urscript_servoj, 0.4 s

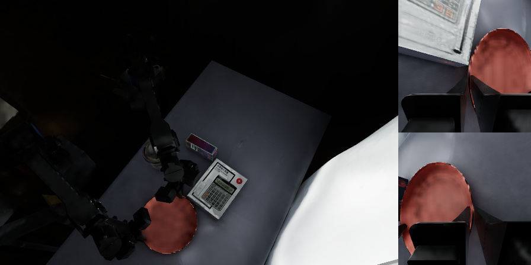R joints -13 116 73 -15 -19 18, 476 -302 28, 56 21 -80, -30 -85 -43, 4. L joints -37 144 123 -36 -1 -50, 496 -116 29, 45 -31 -84, 13 -90 41, 2. Camera 683 -281 944, -26 39 -88, 83 55 0
servoj([-0.2301, 2.0198, 1.2702, -0.2704, -0.3384, 0.3125]) # right
rq_move(244) # right
servoj([-0.6442, 2.5183, 2.1530, -0.6242, -0.0196, -0.8672]) # left
rq_move(248) # left

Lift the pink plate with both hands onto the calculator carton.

servoj([-0.1532, 1.9532, 1.3804, -0.4299, -0.3029, 0.3671]) # right
rq_move(255) # right
servoj([-0.5958, 2.4303, 2.1826, -0.7458, -0.0039, -0.8418]) # left
rq_move(255) # left
